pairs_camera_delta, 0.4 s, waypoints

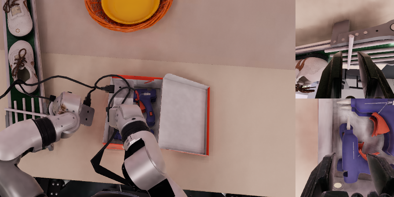R -71 44 944, -7 2 100, 100 5 7, 40. L -258 41 916, -45 14 88, -18 95 -24, 17. Camera 1002, 0 -32 -95

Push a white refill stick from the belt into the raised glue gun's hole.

R: position x=+5 y=+2 z=+11 rotation rx=+1.2 ry=+0.2 rz=+2.7 grip=+1 | L: position x=+0 y=+0 z=+0 rotation rx=+0.0 ry=-0.1 rz=-0.1 grip=-1
